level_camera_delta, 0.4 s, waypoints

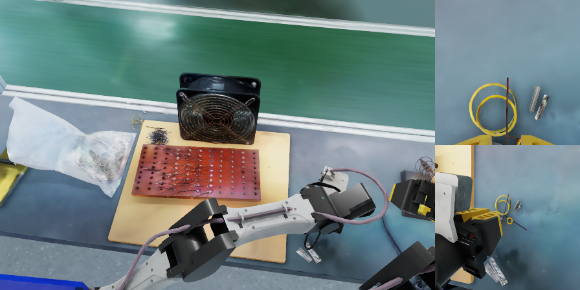R 391 742 346, -39 76 52, 85 52 -11, 94. L 255 917 417, 21 83 52, 93 0 -37, 13. Camera 968, 0 84 55, 100 0 0

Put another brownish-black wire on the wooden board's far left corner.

R500500500500500500500 L509522520500502498499
